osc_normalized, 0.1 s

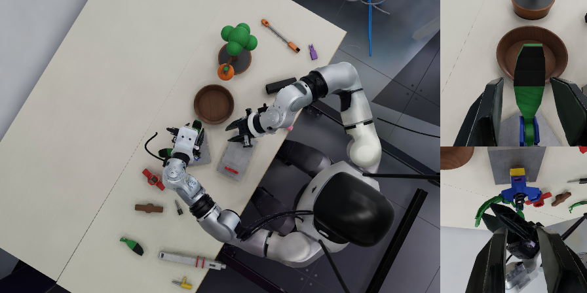R 305 -6 183, 46 51 -73, -67 73 9, 25. L 400 35 123, 18 -80 -57, -97 -24 4, 37. Camera 293 65 1083, 2 -3 -100, -83 -56 0

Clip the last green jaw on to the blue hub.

[0.000, 0.000, 0.000, 0.000, 0.000, 0.000, 0.38, 0.001, 0.003, 0.000, 0.000, 0.000, 0.000, 0.10]
